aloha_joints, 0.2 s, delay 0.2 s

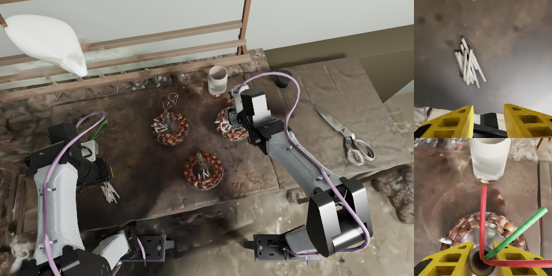R joints 21 94 64 -14 1 0, 427 -91 151, 68 25 -69, 35 -94 1, 16. L joints 22 73 61 -74 0 1, 198 330 147, 8 2 -100, 36 -93 1, 25. Camera 19 3 867, 39 0 -92, 0 -100 -1
[0.392, 1.279, 1.072, -1.289, 0.009, 0.018, 0.27, 0.363, 1.645, 1.124, -0.237, 0.010, -0.003, 0.17]

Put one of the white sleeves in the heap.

[0.392, 1.279, 1.072, -1.289, 0.009, 0.018, 0.27, 0.318, 1.622, 1.336, -0.455, 0.003, -0.009, 0.00]
